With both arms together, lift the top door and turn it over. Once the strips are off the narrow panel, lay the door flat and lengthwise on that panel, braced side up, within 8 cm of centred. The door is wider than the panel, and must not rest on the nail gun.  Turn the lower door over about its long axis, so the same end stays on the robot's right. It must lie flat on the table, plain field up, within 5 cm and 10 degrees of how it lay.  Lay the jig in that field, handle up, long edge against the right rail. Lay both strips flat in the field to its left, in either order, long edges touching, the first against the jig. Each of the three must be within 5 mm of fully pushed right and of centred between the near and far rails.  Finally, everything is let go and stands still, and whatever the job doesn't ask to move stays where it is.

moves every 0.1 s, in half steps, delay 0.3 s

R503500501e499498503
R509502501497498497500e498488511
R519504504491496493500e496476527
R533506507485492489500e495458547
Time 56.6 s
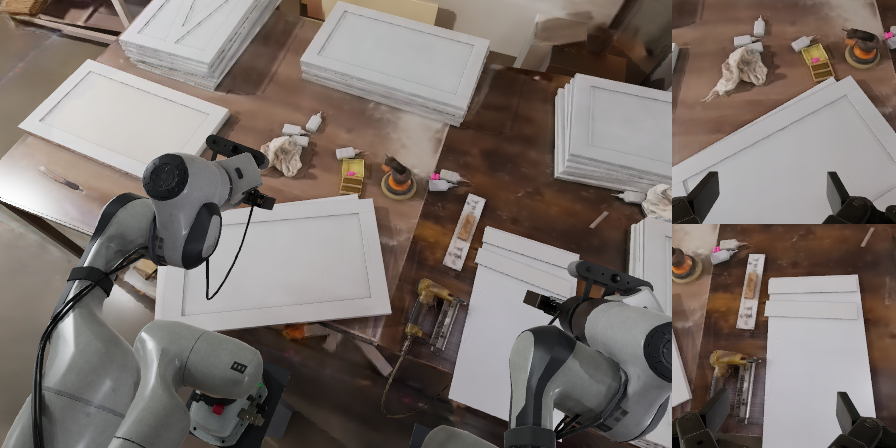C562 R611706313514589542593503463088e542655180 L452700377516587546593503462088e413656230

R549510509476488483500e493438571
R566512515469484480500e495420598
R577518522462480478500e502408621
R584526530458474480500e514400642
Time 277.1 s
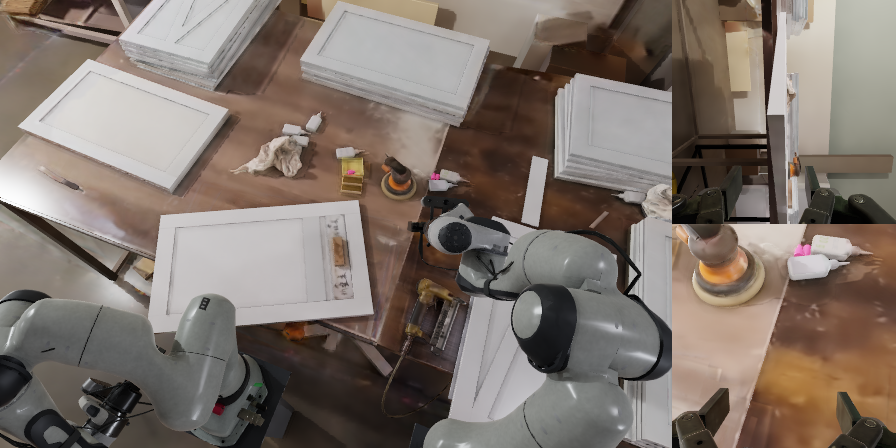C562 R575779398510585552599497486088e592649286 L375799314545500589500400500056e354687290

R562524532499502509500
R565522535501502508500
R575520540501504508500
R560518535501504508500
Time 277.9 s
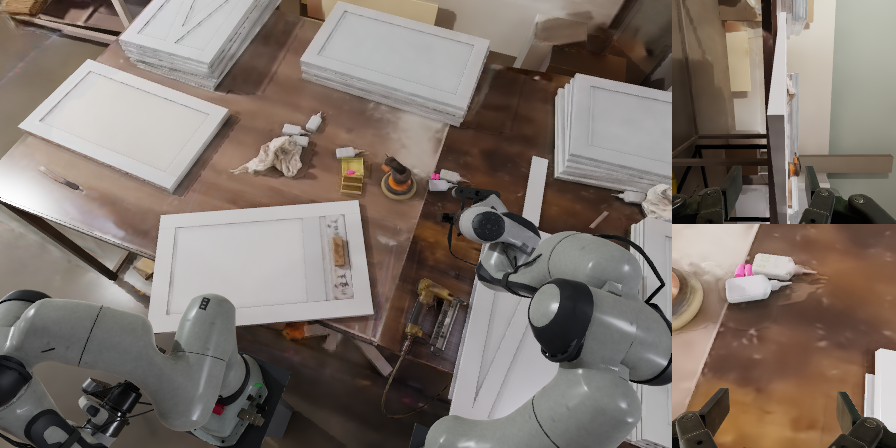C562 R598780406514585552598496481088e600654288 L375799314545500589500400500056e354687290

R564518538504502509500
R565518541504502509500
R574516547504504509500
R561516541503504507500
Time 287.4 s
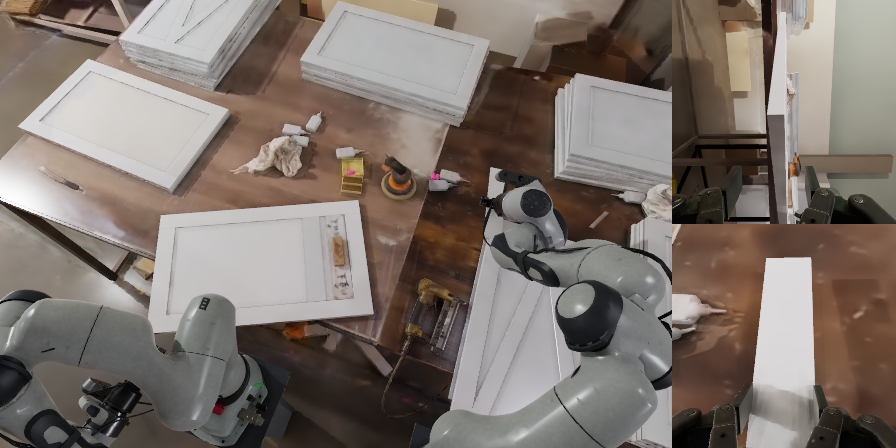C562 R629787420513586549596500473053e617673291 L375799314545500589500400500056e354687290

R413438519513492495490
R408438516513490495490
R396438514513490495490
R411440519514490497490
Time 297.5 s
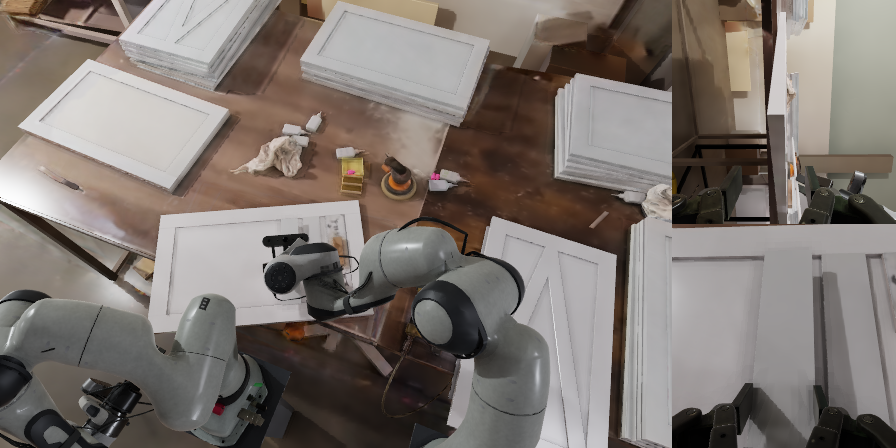C562 R466789373497589546600499508053e555662302 L375799314545500589500400500056e354687290

R487546501491498499490
R487540505492498501490
R487534511494498500490
R486528514
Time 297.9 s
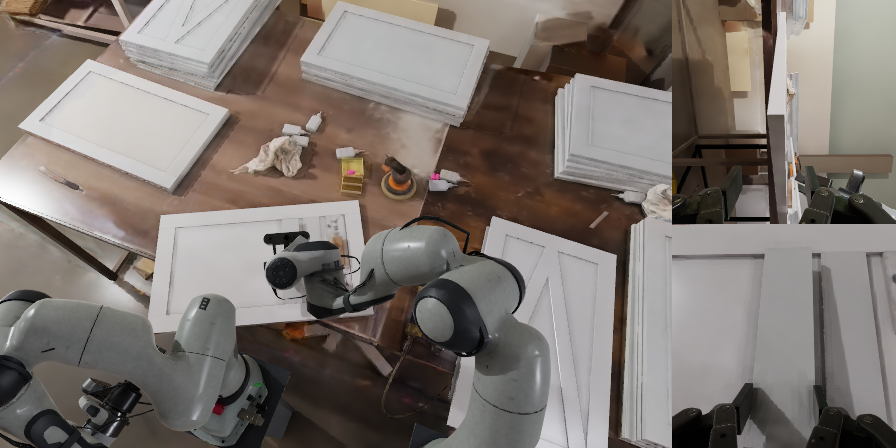C562 R467791373497590544600499508053e556663303 L375799314545500589500400500056e354687290

R486524518
R485524521
R485522523
R485524523495496498490
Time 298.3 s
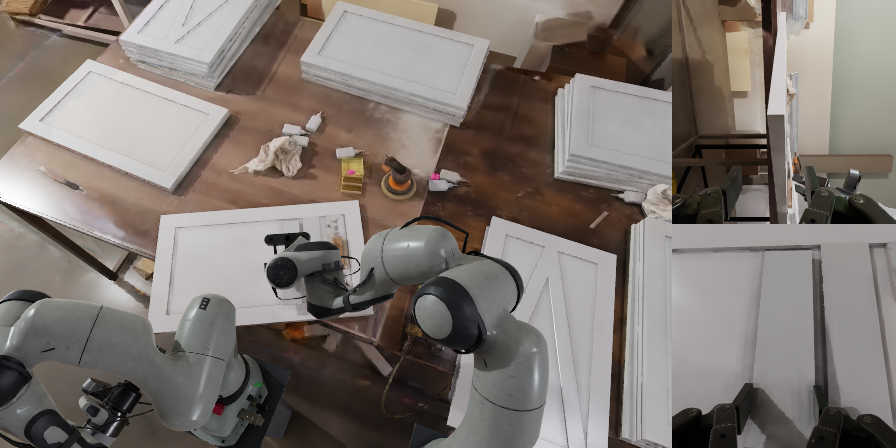C562 R467793373497590543600500508053e556665304 L375799314545500589500400500056e354687290

R487524522495496498490
R487526522495496498490
R488526520495498498490
R489526517493498498490
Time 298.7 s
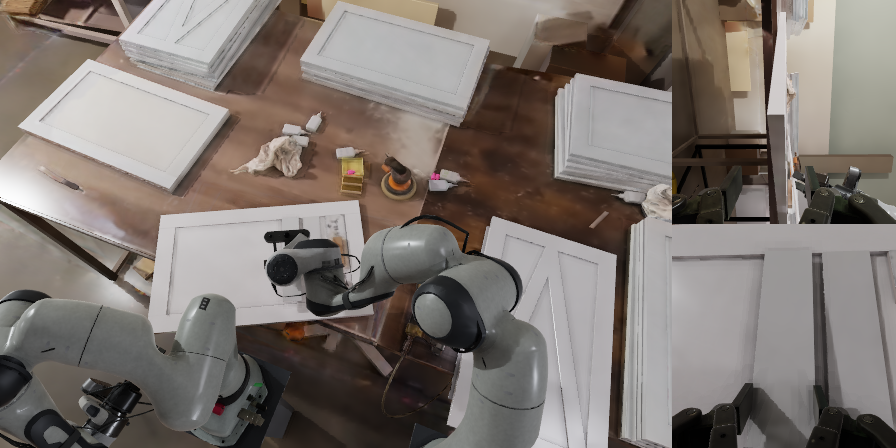C562 R466792376496590544600500508053e556665305 L375799314545500589500400500056e354687290

R488530513493498498490
R489532511493496498490
R490536506493496498490
R490536506493498498490
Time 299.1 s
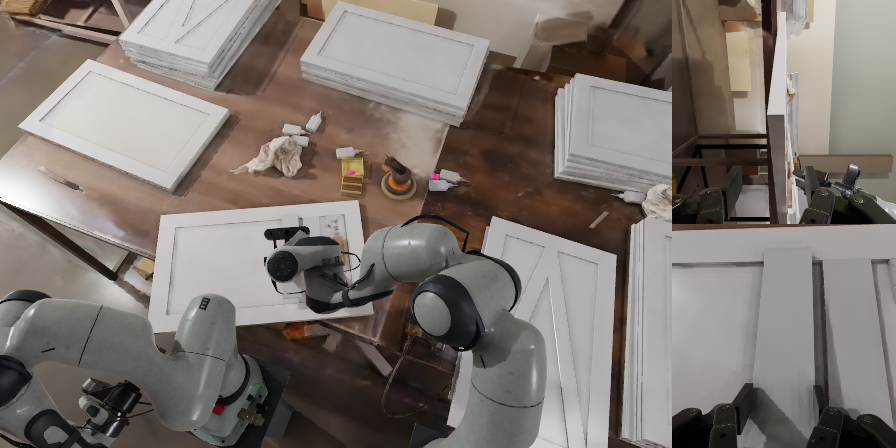C562 R466792378496590544600500508053e556666305 L375799314545500589500400500056e354687290

R489534504493498498490
R488534502495498498490
R490534502495498498490
R490532502495498498490
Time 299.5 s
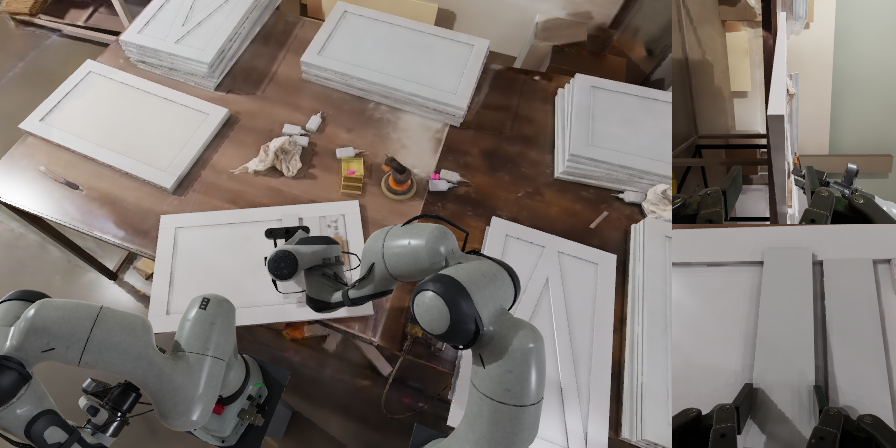C562 R466793379496590544600500509053e556667306 L375799314545500589500400500056e354687290

R488532502495498498490
R488530502495498498490
R488530502495498498490
R490528502496498500490
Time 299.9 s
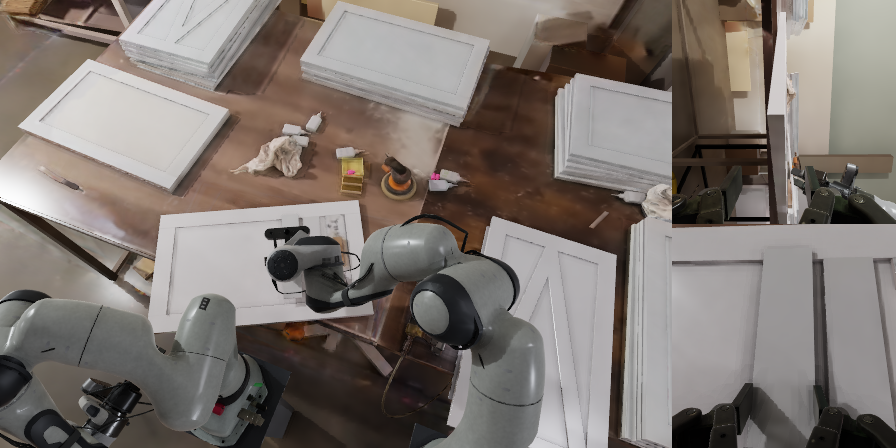C562 R466793378496590544600500509053e555668306 L375799314545500589500400500056e354687290

R492522501
R496512501
R500504500
R503504497
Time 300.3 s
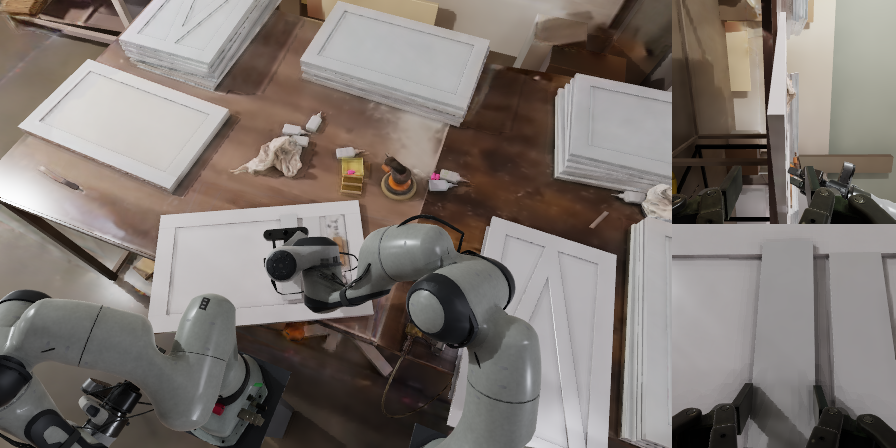C562 R465796379496590543600500509053e554669307 L375799314545500589500400500056e354687290

R502504495
R502504495
R502504495
R502504495
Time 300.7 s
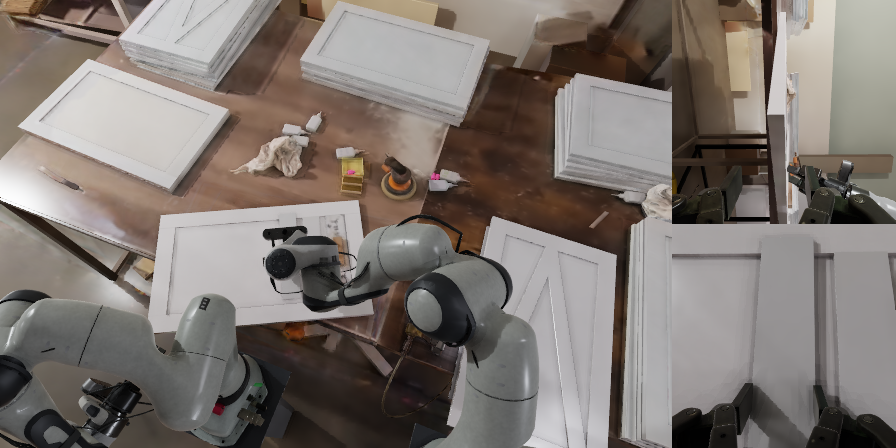C562 R464797379496591542600500510053e554670307 L375799314545500589500400500056e354687290

R502504495
R502504495
R502504495
R502504495
R503502492
R503498492
R504498488
R504498483
R505498479
R506498476
R504498473
R506498470
R506498466
R507498463496500500490
R508498465
R509498469
R511498472496500500490
R511500472493500498490
R510502475493500498490
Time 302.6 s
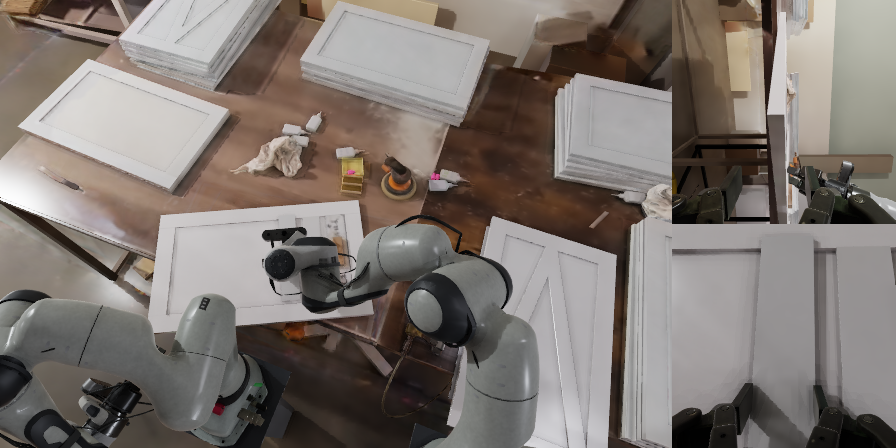C562 R464797378496591542600500510053e554670307 L375799314545500589500400500056e354687290

R511504479495500498490
R512504480
R512504480
R510504481
